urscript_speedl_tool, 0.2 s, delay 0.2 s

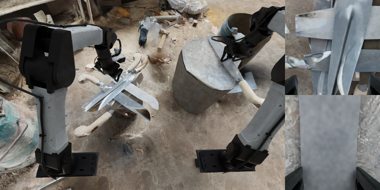R 452 482 487, -6 98 19, 99 5 9, 59. L -147 564 429, 3 100 -4, 81 -5 -58, 84. Camera 820, 3 87 49, 100 -3 0

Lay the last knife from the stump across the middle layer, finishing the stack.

speedl(in_tool([0.002, 0.003, 0.008, 0.01, -0.01, 0.01]), a=5) # right
rq_move(208) # right
speedl(in_tool([-0.065, -0.097, -0.061, -0.01, 0.02, -0.28]), a=5) # left
rq_move(0) # left
